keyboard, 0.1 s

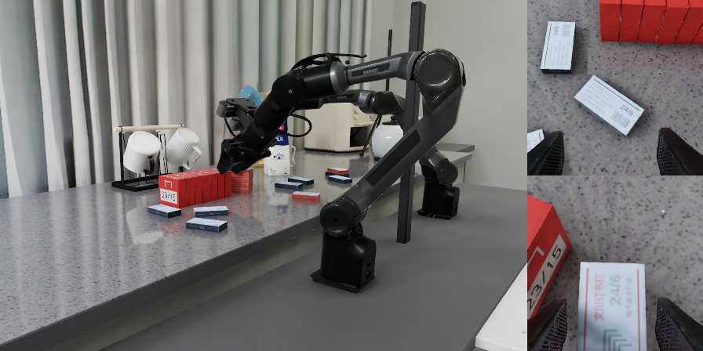R -67 190 1213, -55 81 20, 32 -2 95, 50. L -63 139 918, -55 70 46, 63 -2 78, 60. Camera 261, 0 17 98, 100 -1 0

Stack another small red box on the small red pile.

R> d5 r9 e1 L> d11 f6 w18 k2 e1 l4
